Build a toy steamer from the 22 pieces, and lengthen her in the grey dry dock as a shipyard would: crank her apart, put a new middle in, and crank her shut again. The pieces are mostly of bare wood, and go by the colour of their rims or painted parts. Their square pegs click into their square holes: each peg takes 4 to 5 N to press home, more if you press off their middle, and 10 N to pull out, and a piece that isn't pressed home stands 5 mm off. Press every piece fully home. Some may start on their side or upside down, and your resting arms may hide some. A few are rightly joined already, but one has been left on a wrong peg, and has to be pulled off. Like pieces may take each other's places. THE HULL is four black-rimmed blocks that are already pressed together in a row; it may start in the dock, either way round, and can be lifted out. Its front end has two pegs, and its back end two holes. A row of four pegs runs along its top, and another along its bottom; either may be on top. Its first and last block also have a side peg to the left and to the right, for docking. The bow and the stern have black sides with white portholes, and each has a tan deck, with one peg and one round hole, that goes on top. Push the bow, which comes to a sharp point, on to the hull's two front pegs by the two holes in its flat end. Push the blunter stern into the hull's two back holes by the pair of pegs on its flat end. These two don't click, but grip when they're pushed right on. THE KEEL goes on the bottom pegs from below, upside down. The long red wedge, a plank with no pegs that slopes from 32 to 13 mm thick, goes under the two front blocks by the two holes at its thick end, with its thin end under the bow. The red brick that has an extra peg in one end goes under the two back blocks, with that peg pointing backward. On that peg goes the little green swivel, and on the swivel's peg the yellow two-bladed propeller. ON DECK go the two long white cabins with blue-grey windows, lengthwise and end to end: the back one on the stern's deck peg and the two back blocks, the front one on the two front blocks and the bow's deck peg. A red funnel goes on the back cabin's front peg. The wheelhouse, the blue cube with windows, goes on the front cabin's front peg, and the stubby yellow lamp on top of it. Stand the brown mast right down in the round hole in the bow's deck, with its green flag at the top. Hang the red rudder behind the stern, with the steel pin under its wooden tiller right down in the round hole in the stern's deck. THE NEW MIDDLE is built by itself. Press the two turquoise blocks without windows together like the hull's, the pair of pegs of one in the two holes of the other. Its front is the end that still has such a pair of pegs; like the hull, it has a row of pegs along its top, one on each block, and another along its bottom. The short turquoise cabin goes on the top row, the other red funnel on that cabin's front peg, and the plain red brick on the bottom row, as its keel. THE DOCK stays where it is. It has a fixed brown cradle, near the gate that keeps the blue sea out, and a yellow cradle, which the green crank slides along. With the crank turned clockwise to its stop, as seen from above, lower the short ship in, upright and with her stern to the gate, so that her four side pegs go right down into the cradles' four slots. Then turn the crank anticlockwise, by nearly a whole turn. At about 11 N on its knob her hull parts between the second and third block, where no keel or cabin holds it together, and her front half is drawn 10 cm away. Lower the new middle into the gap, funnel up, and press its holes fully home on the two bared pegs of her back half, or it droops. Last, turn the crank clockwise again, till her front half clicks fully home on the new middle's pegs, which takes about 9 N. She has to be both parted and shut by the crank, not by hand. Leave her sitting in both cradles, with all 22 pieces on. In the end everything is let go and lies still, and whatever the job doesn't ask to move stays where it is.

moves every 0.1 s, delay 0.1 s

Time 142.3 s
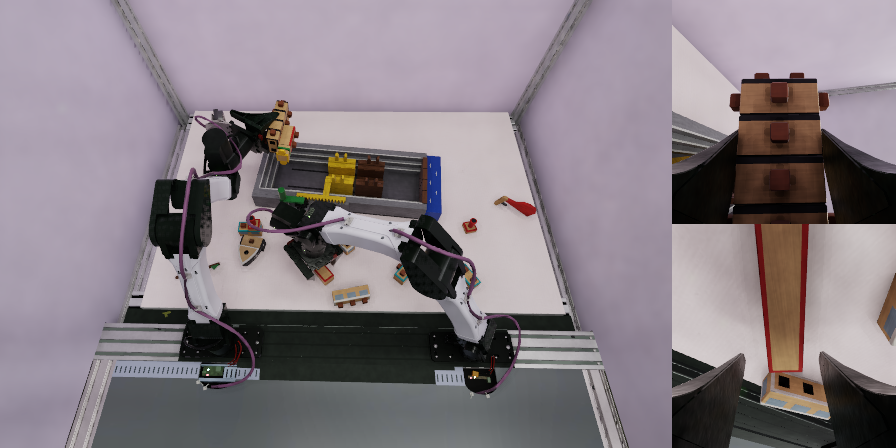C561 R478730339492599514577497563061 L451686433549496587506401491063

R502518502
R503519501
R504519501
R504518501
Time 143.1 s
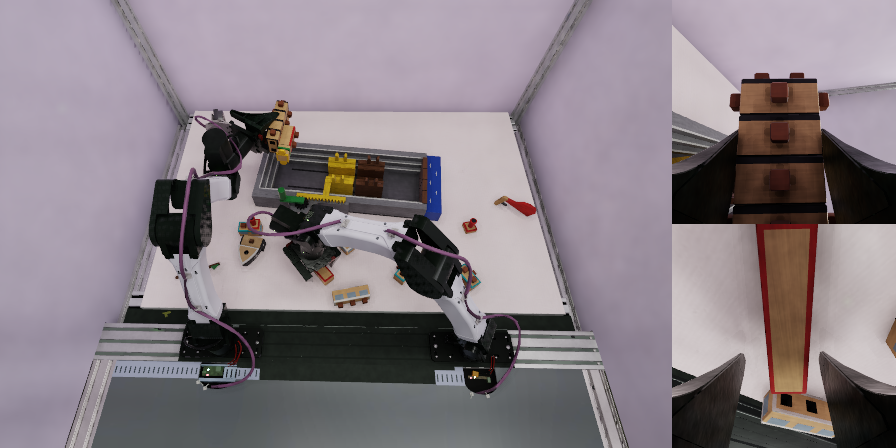C561 R477734340491599515577498563061 L451686433549496587506401491063

R506510499
R506510499
R506509499
R506509499
R506509499
R506509499
R506509499
R505508499
R504506500
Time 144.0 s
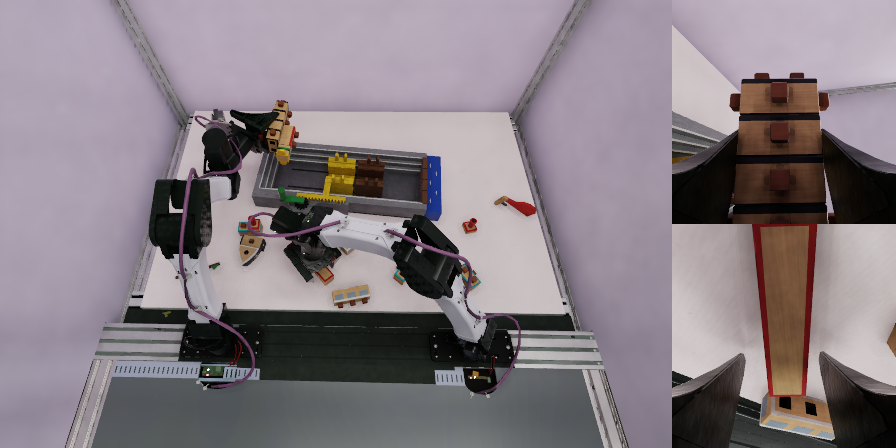C561 R478736339492599514577497564061 L451686433549496587506401491063

R501503501
R501501501
hold
hold
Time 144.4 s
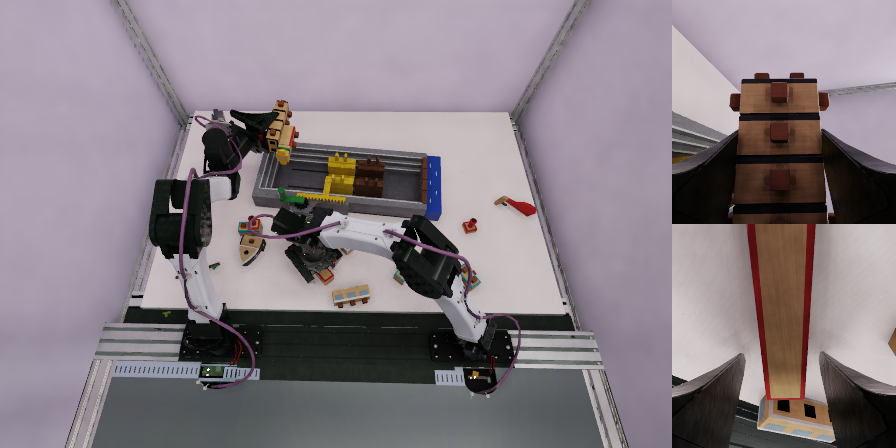C561 R478736339493599514577497564061 L451686433549496587506401491063

R501501501500501500460
R501501501500501500460
R501501501500501500460
R500500501500501500470
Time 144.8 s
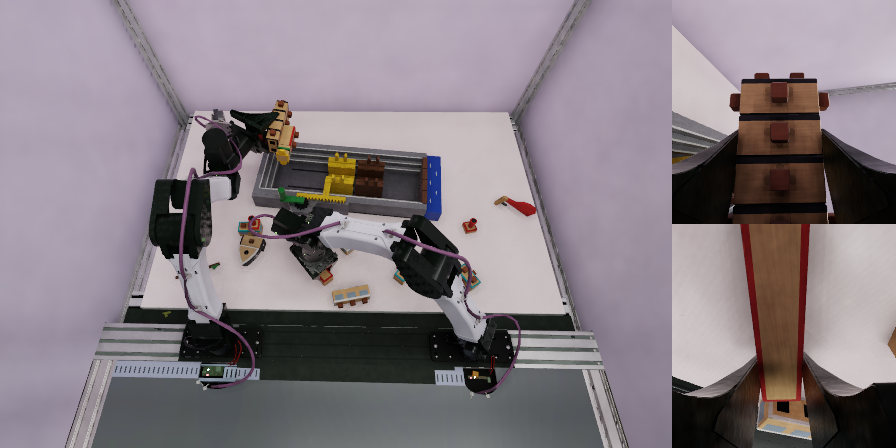C561 R478736339493599514577496564031 L451686433549496587506401491063

R500500501500501500470
R500500501500501500470
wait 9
R500494500
R500487500
R500475500
R501463501500500502490
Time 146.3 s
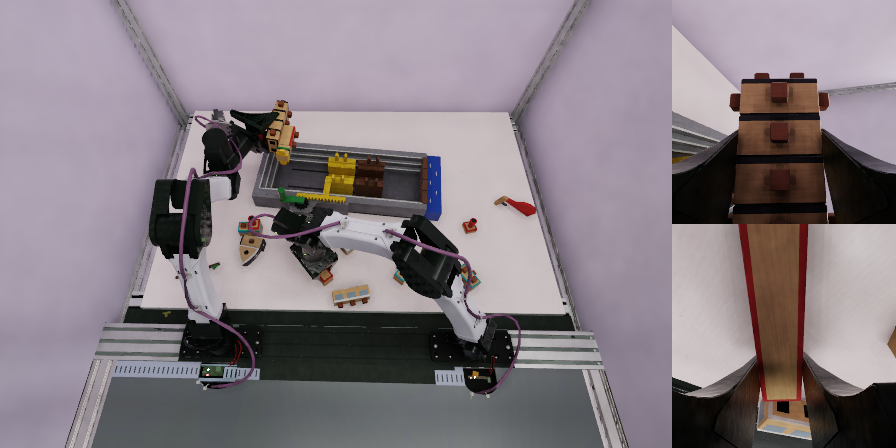C561 R479736339494599514578496563031 L451686433549496587506401491063

R501455506500502507490
R503452509500503512490
R506450513500506518490
R505448515500507525490
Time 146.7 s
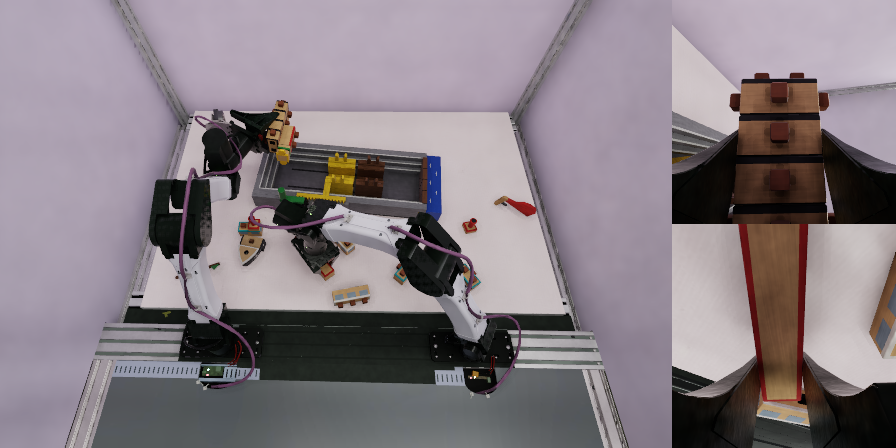C561 R480729343490599514581499559031 L451686433549496587506401491063

R504452515500508529490
R500457516501508531490
R495460517501507532490
R492460517502507533490
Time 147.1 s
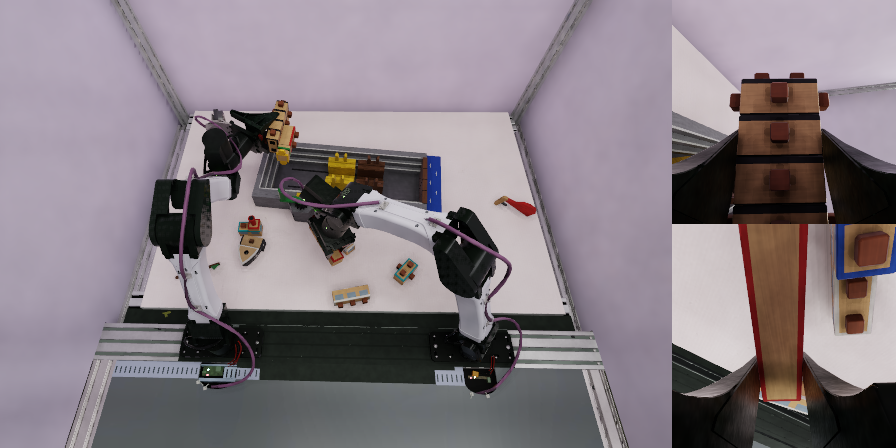C561 R487720350473595517586516549031 L451686433549496587506401491063

R490457518502506534490
R490455519503507535490
R490452520503506536490
R491452520504506536490
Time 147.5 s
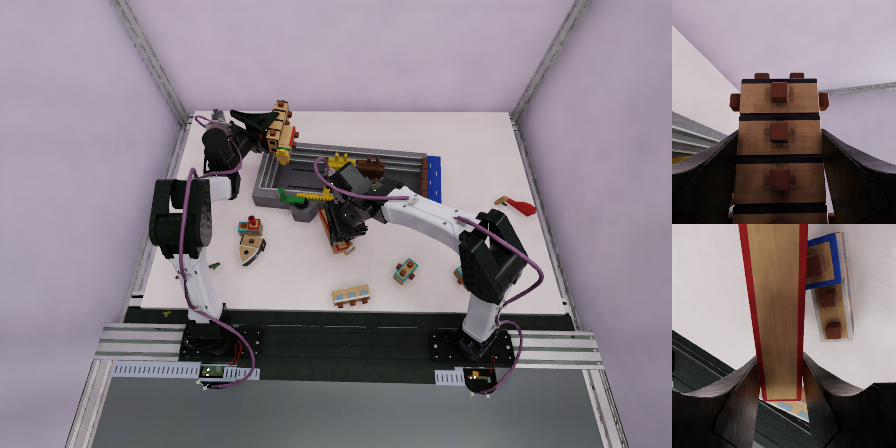C561 R490715357453586521585537537031 L451686433549496587506401491063

R491450520505506536490
R491449519505506536490
R491447519506505536490
R492445520507505536490
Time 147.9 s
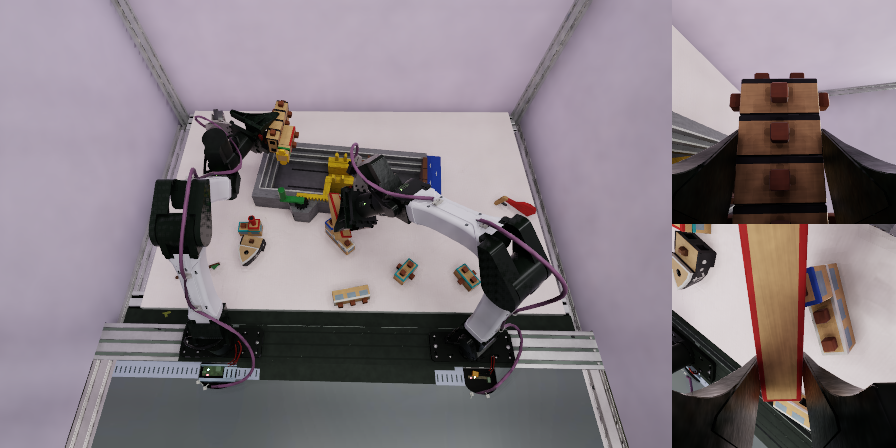C561 R493709364437572528578558526031 L451686433549496587506401491063

R493444520507505536490
R495442519508505535490
R496441518509505535490
R497439518509505535490
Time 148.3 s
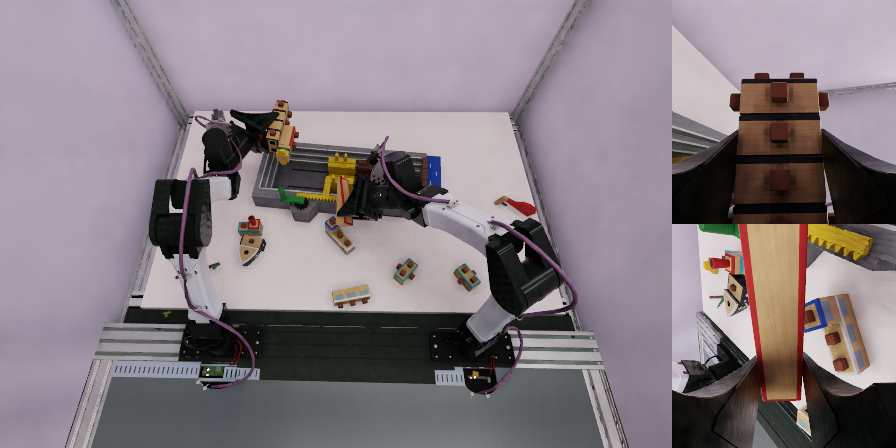C561 R496703371425555538564575516031 L451686433549496587506401491063

R498438518510505535490
R499436518511505535490
R500436517511505535490
R502437516511505534490
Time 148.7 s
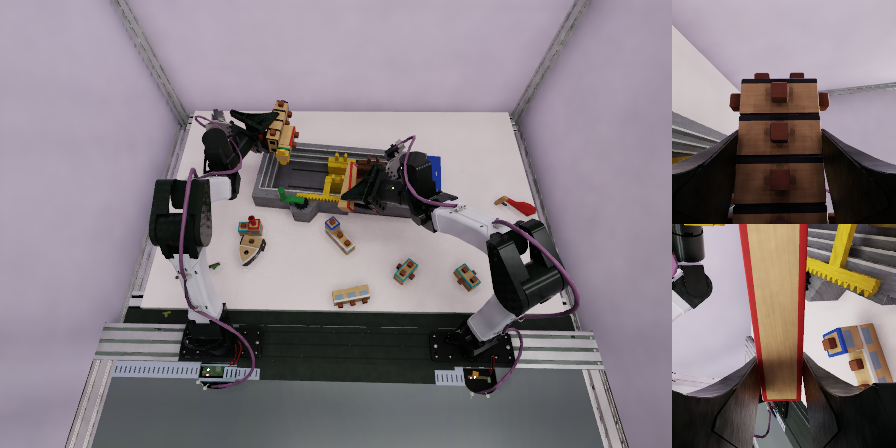C561 R499695379419534549544589510031 L451686433549496587506401491063

R503441515511505533490
R504446515510505532490
R505452513509505529490
R506453512509505527490
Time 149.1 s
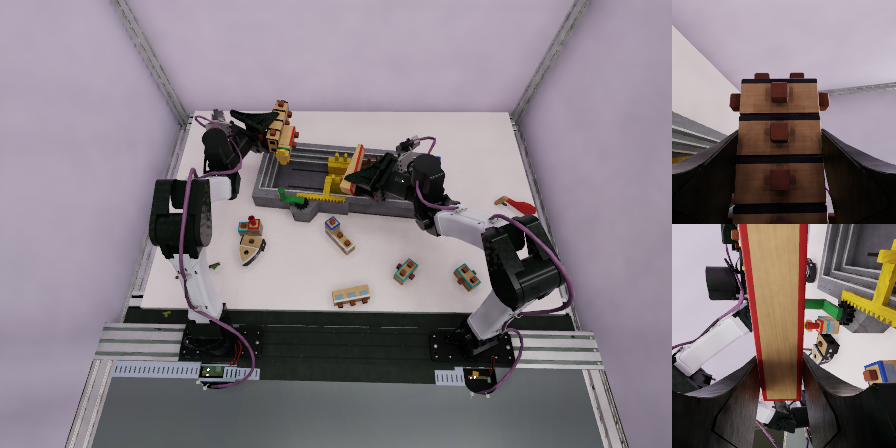C561 R501687386419511557520598508031 L451686433549496587506401491063

R505457507510504521490
R504461503510503517490
R503469498509501511490
R502475495509500507490
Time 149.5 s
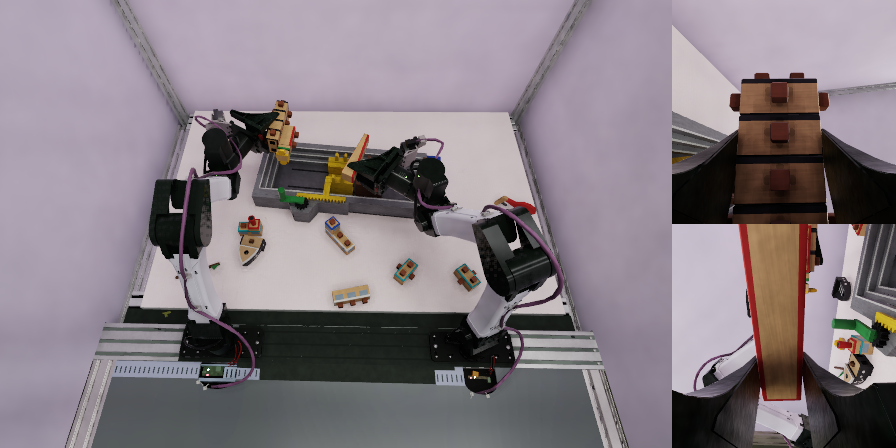C561 R502681389421498561505599510031 L451686433549496587506401491063

R501481494508500505490
R500484494507500503490
R500485494507499503490 L508498487501503500490
R500486494507499502490 L515495474501506500490
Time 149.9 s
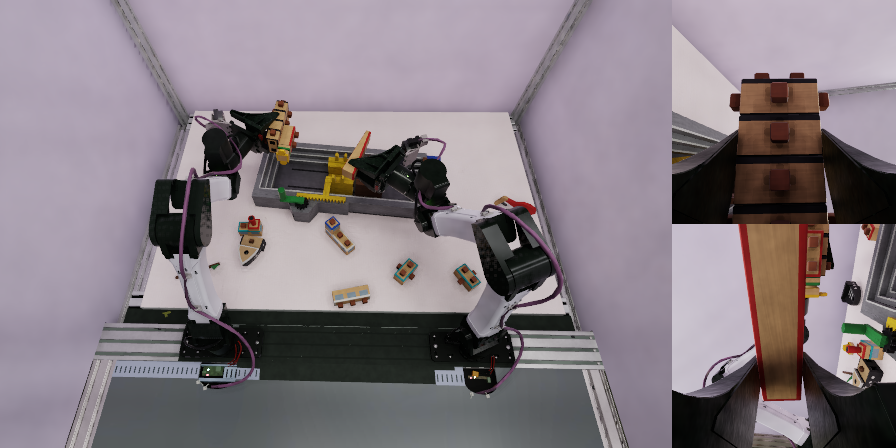C561 R503679390422496562503599510031 L451686433549495587506401491063

R499486493507499502490 L516495472501506500490
R499486493507499502490 L519491463500508500490
R499486493507499502490 L524480457503510500490
R499486493507499502490 L527474450504511500490
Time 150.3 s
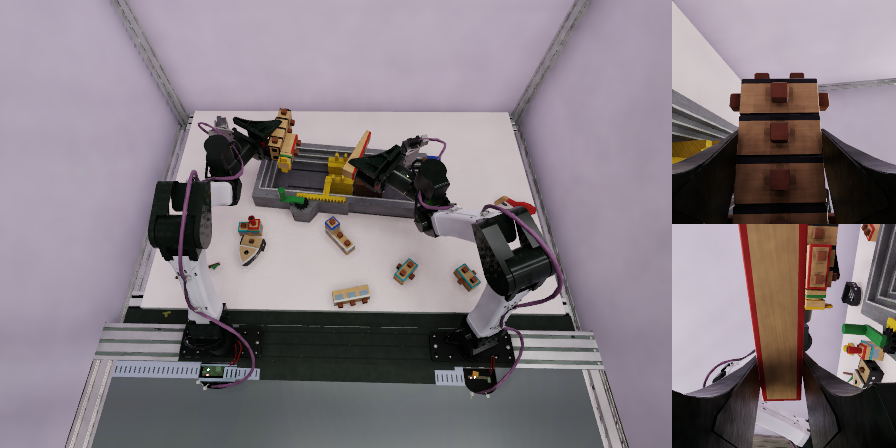C561 R503679390422496562503599510031 L454689426553498585506400494063

R499486493507498502490 L522476459505509500490
R499486493507498502490 L522480460504509500490
R499486493507498502490 L522485459503509500490
R499486493507498502490 L524489452501510501490
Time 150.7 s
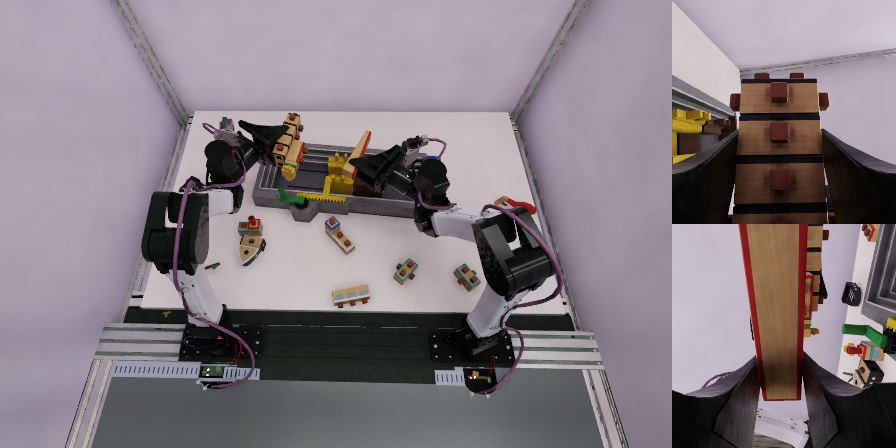C561 R503679390422496563503599510031 L460683416560495580505401489063

R499486493507498502490 L520489460501508501490
R499487493507498502490 L521486459502509501490
R499490494506498501490 L520489460501508501490
R499493495504499500490 L520495458499508501490
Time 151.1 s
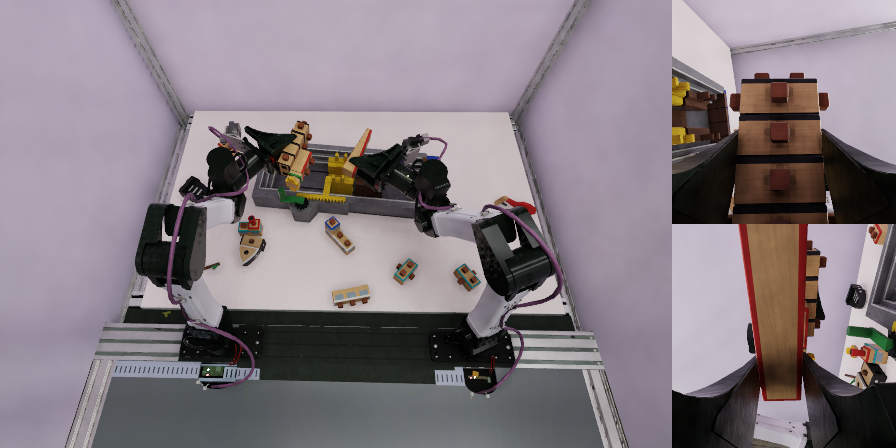C561 R503677389422492562501599514031 L466679406566493575505401486063

R499495496 L517497464499508501490
R499496496 L515498469498507501490
R499496496 L511502473497505501490
R499496496 L511504474496505501490
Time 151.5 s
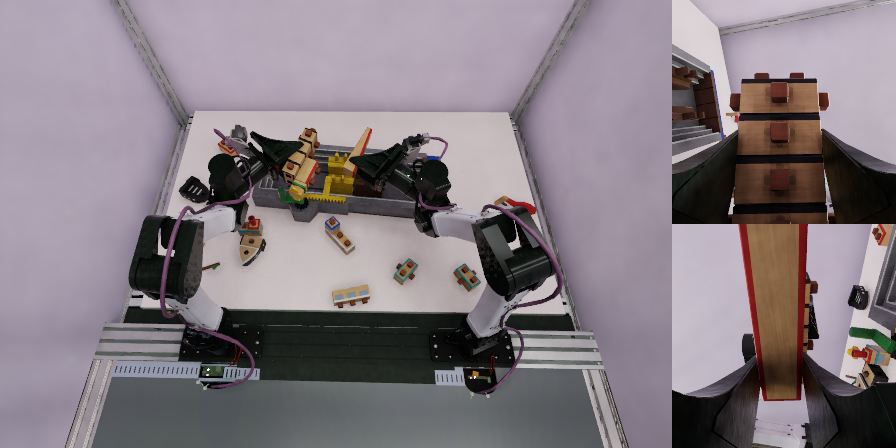C561 R503677389422491562501599515031 L471676398571491570504401484063

R499496496 L510504475497505501490
R499496496 L508504479497504501490
R499496496 L507505481497503501490
R499496496 L505506484496502501490
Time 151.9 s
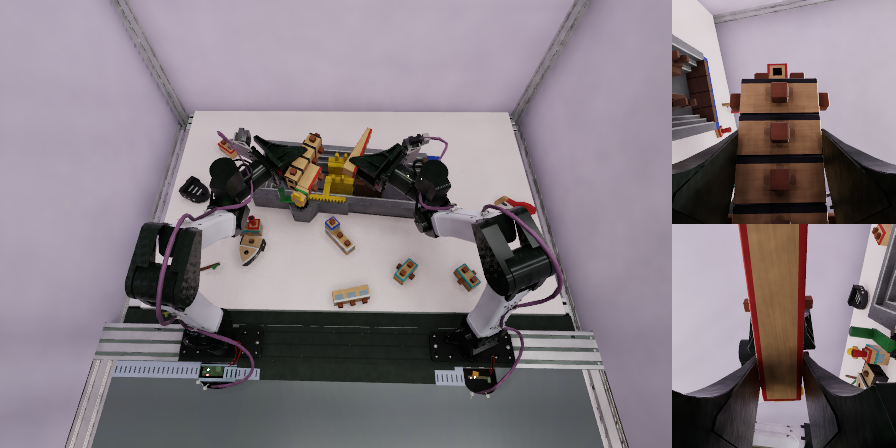C561 R503677389422491562501599515031 L474675393573491568503401483063

R500496497 L506505484497502501490
R500495498 L505505485497502501490
R500495498 L505506484496502501490
R500495498 L504507486496502501490
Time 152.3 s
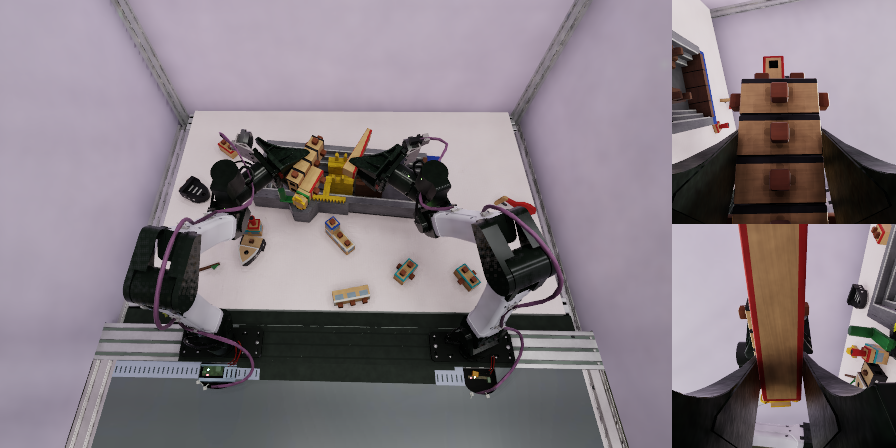C561 R503677389422492562501599515031 L475674391574491566503402483063

R500495498 L503507488496502501490
R500495498 L502507490496501501490
R500495498 L502508491496501501490
R500496499 L502508491496501501490
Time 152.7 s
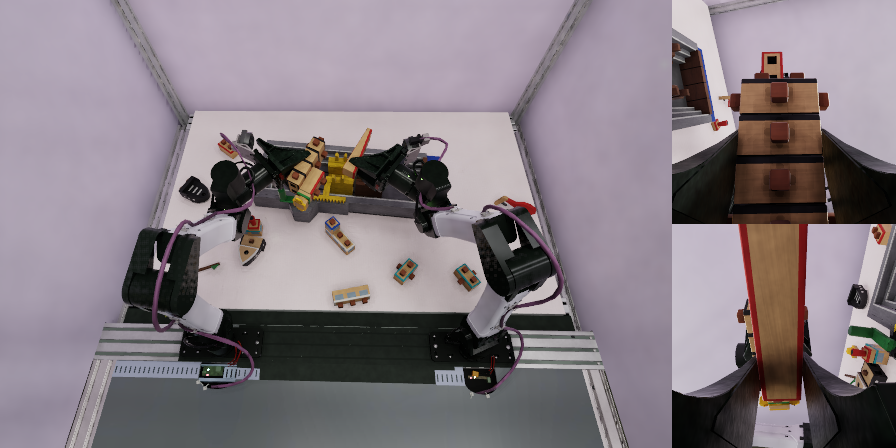C561 R503676389422491562501599515031 L476674390575491566503401483063

R500498499 L502508491497501501490
L501508491497501501490
L501508491497501501490
L501507491497501501490
L501507491497501501490
L501507491497501501490
L501507491497501501490
L501507491497501501490
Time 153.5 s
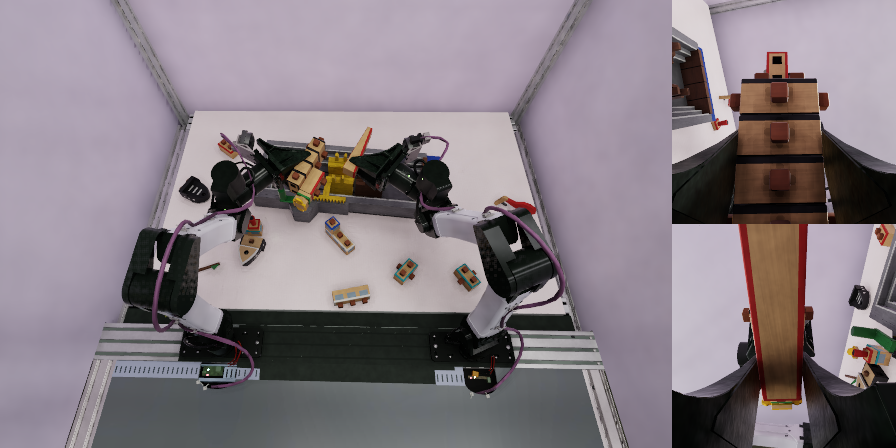C561 R503676388422491562501599516031 L476674390575491566503401483063

L502506492497501501490
L502504495
L501503498
L500503499
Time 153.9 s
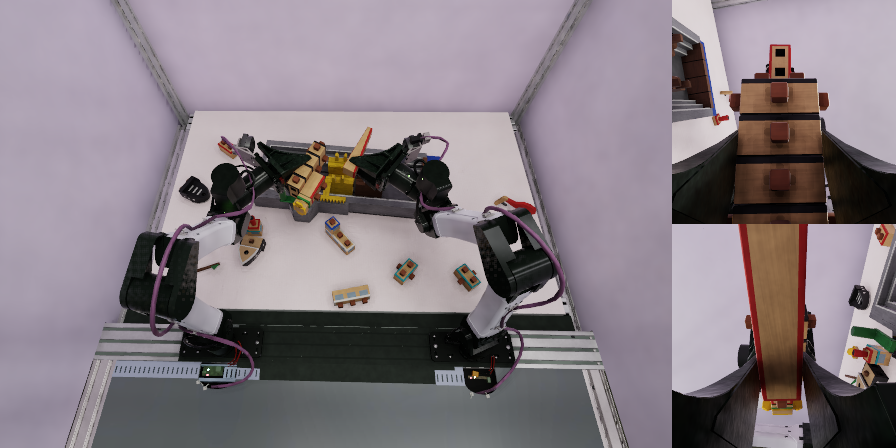C561 R503676388422491562501599516031 L476675388575493565503401485063

L500502499
L500502500
hold
hold
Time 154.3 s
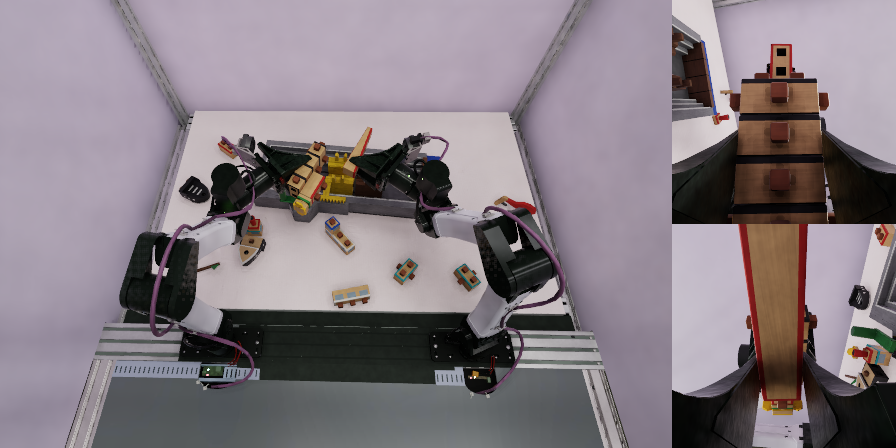C561 R503676388422491562501599516031 L476676388575493566504401486063

hold
R495500499
R491500498
R485500496
R483500496
R486500499
R489500502
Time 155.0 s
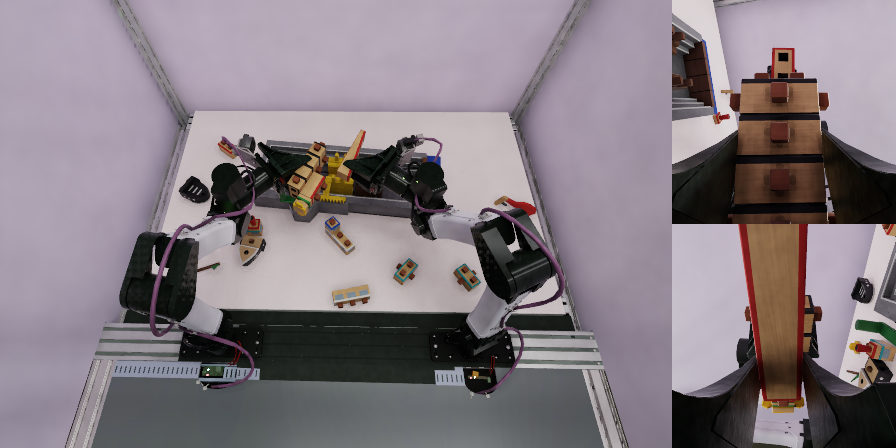C561 R498676385420491559501599517032 L476676388575494565504401486063

R491500504499503501490
R491500504
R491500504
R491500505
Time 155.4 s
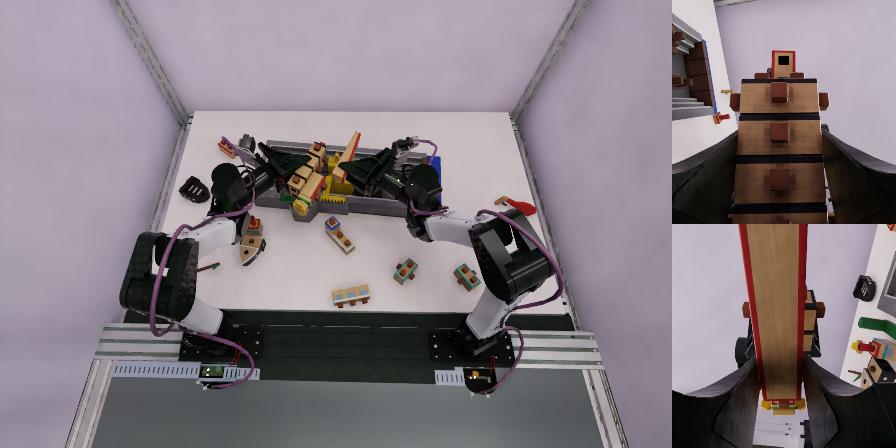C561 R496676384420490560501599517032 L476676388575494565504401486063

R492500506
R494500506
R495500507
R497500508
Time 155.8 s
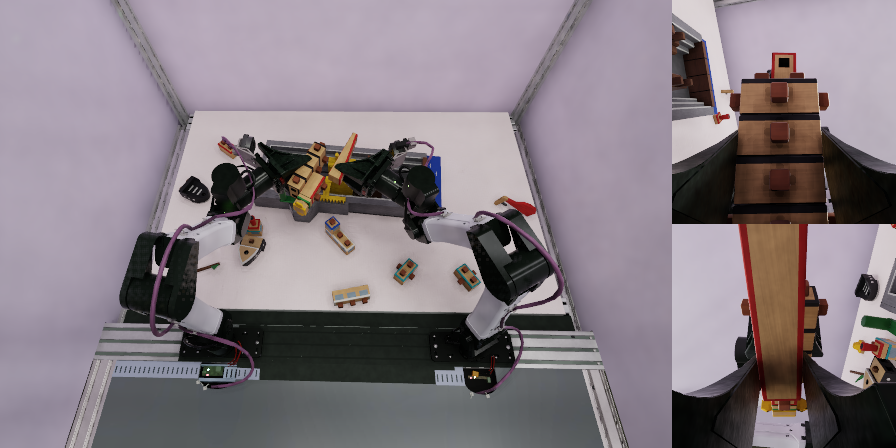C561 R494676384421490560500599517032 L476676388575494565504401486063

R497500508
R497500508
R497500508
R497500508
R497500507
R497500507
R497500506
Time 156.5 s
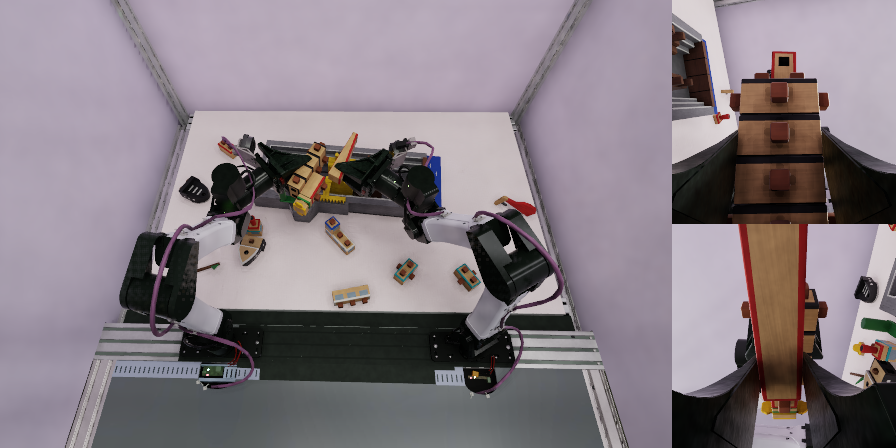C561 R494676384421490561500599516032 L476676388575494565504401486063

R497501505
R497501505
R497501505
R497501505
R497501505
R498501504
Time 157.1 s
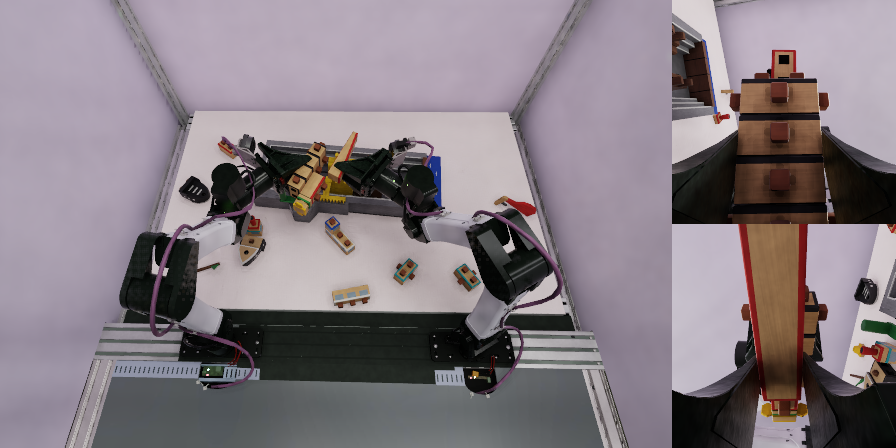C561 R494676385422490561501599516032 L476676388575494565504401486063

R499500502
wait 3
L504500502
L508499504501500500490
L512499505502500499490
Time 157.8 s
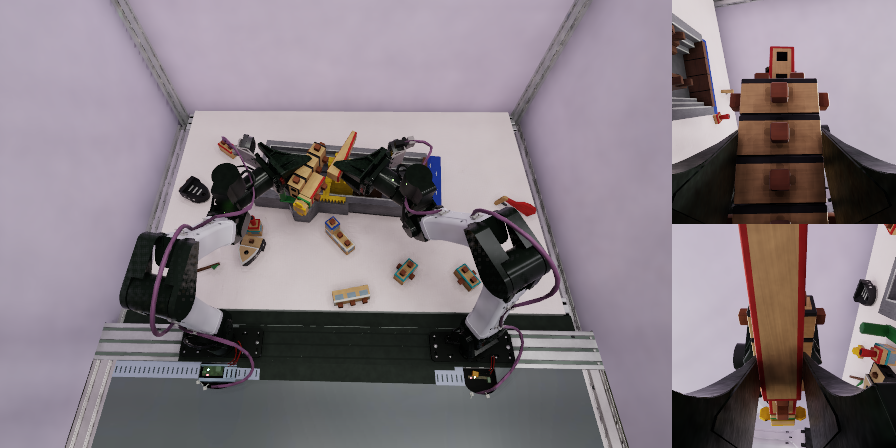C561 R494676386422491561501599516031 L477676388576494565504401486063

L514499508
L509499511502498499490
L504498513502496499490
L502496512503497499490
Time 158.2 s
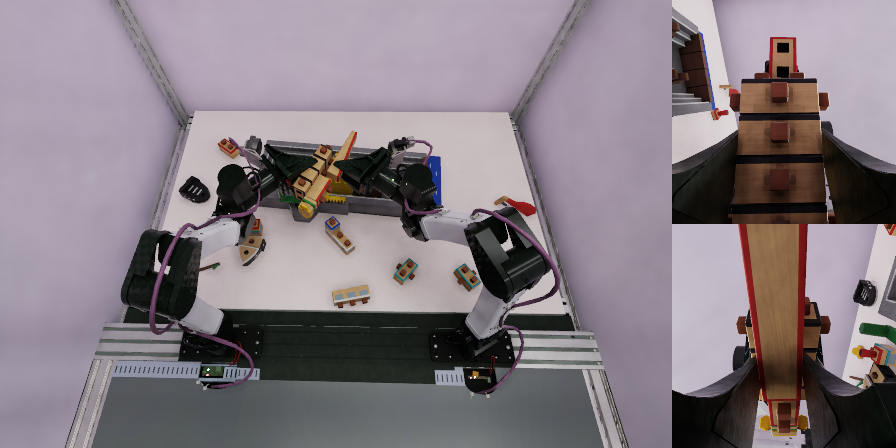C561 R494676386422491562501599516031 L480677387577494564504401487063

L502494511503497499490
L502494510503498499490
L502495510503498499490
L502495510503498499490
L502495510503498499490
L501495510502498499490
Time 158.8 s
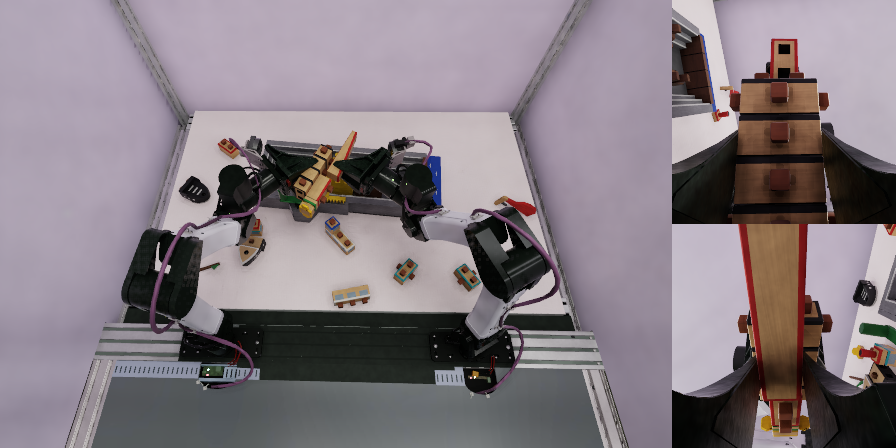C561 R494676386422491562501599516031 L480677387576494564504401486063

L501495510502498499490
L501495510502498499490
L501495510502498499490
L501495510502498499490
L501495510502498499490
L501495509502498499490
L501495507502498499490
L500495504
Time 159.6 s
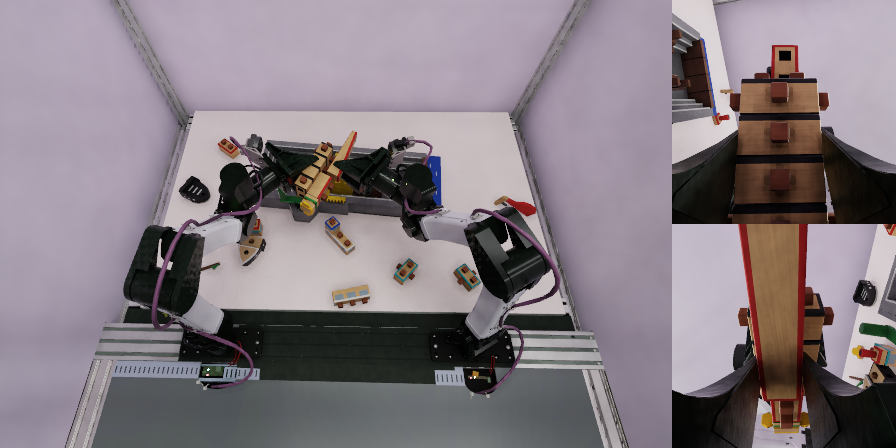C561 R494676386422491562501599516031 L480677389576493565504401485063

L500496502
L500497502
L500497501
L500497501
L500497501
L500497501
L500497501
L500497501
L500498501
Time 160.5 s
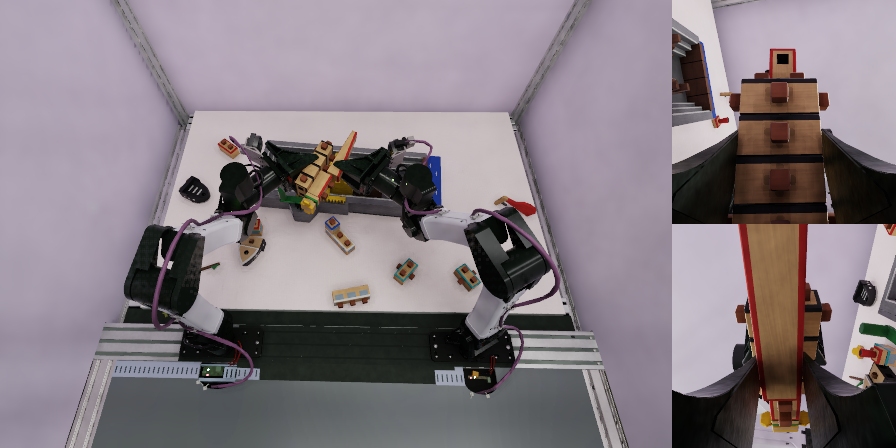C561 R494676386422491562501599516031 L480676389575492566503401485063

hold
hold
hold
hold
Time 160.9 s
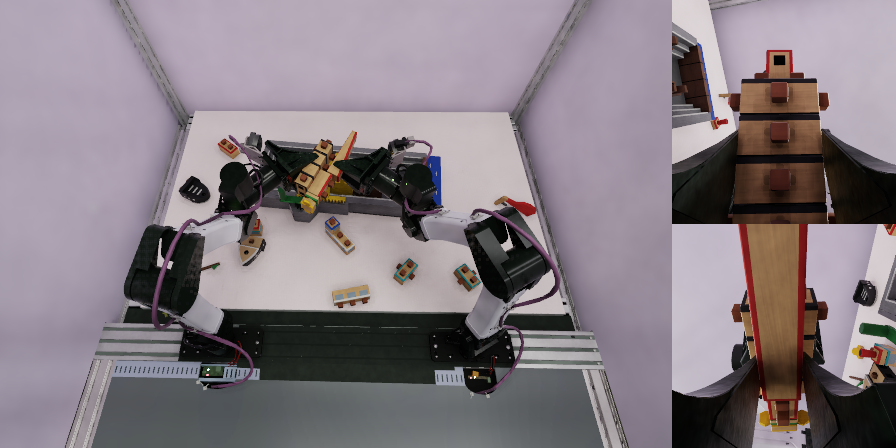C561 R494676386422491562501599516031 L480676390575492566503401484063

L501501501
L501501502
hold
hold
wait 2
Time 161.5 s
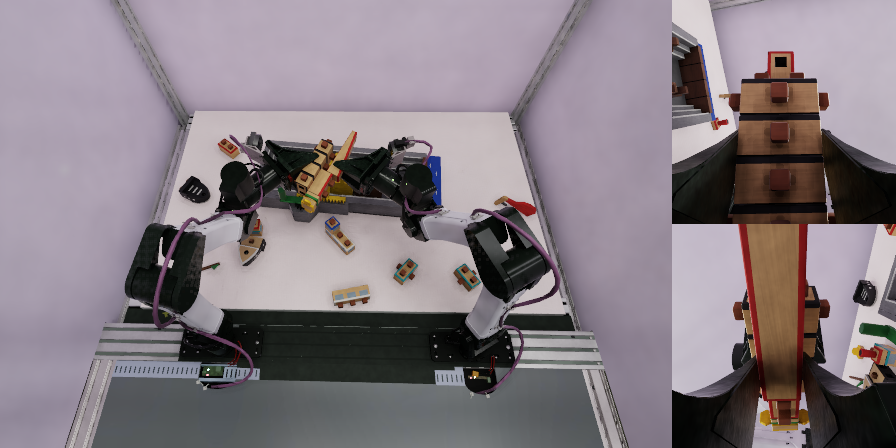C561 R494676386422491562501599516031 L480676390575492566503401484063

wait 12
L503500498500501500490
L506500496500502500490
L507500495
L506500496
L505501497500502500490
L504500497
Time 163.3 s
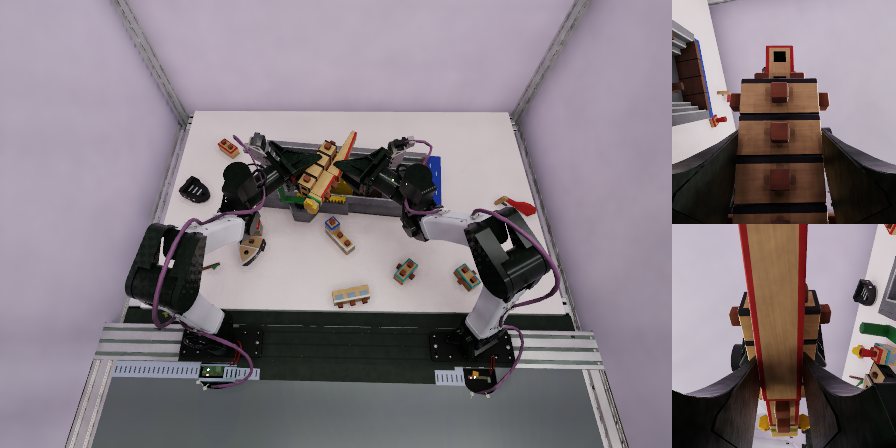C561 R494676386422491561501599516031 L483676389576492564503401484063

L502500498
L502500498
L503500497
L504500496
L504500496
L504500496
L504500496
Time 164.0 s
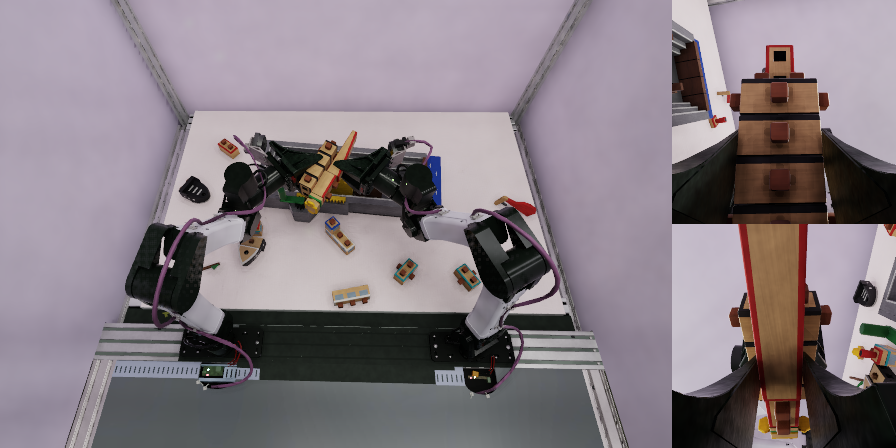C561 R494676386422491562501599516031 L483676389576492565503401484063

L504500495
L503501495500503500490
L503501495500503501490
L503501495500503501490
L503501495500503501490
L503501495500503501490
L503501495500503500490
L503501496
L503500496
L503500496
L503501496
L503501496
L503501496
L503501496
L503501496
L503500496
L503501496
R493500493500496500490 L512503487499509502490
R486500487500493499490 L522506477499515503490
R480499482501490499490 L530509466498521503490
R475499476501487499490 L537511456497527504490
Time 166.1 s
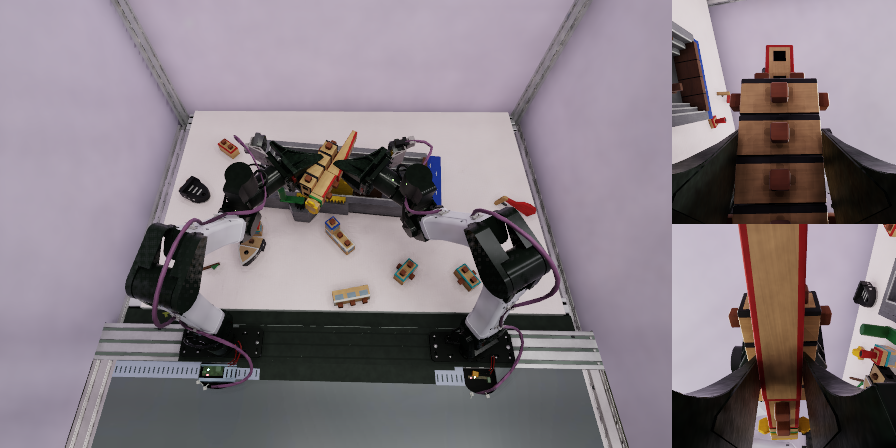C561 R494676386422490562501599516031 L483676389576492565503401484063

R474500475501486499490 L538512453497529504490
R472500473501486499490 L537512451497530504490
R472499474501486499490 L536512452497529504490
R473500474501486499490 L536512452497529504490
R473499474501486499490 L536512452497529504490
R473499474501486499490 L536512452497529504490
R481500483501491499490 L524508469498519503490
R490500492500495500490 L512504486499510502490
R497500498500499500490 L504502496500503501490
R504500504500502500490 L497499506500496500490
R502500503 L499500504500498500490
R500500501 L501500502
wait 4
L501500501
L500500500
L500500500500500500490
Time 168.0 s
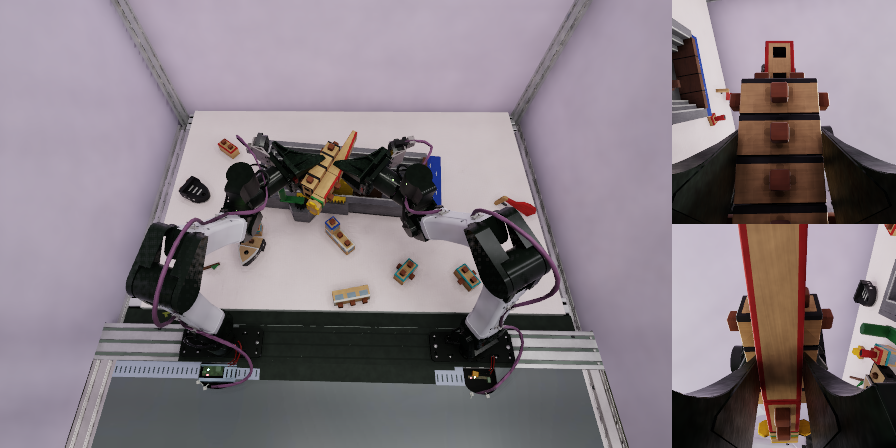C561 R494676386422490562501599516031 L484676388577492564503401484063

hold
L498500500
L496500499
L487501497500500500514
L480501495500500500513
L479501496500500500512
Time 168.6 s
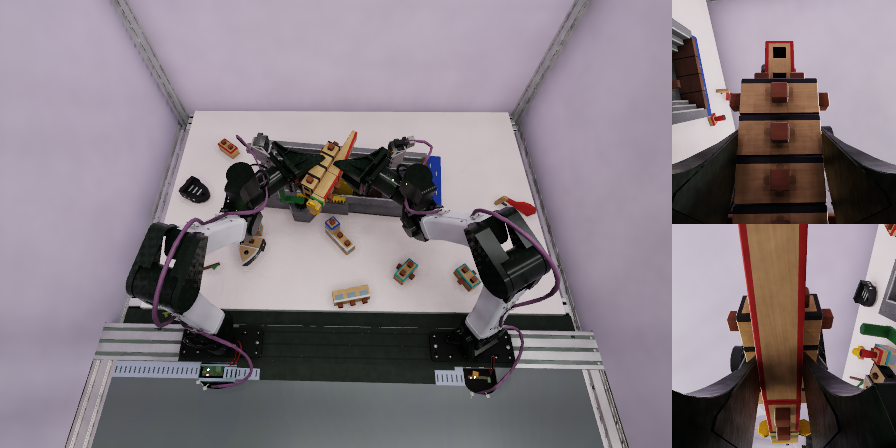C561 R493676386422491562501599516031 L484675388577491563502402483074

R503499502 L476504495499499501512
R505499504 L475505495498498501511
R505499503 L474506494498498501508
R504498502 L476510495496498501500
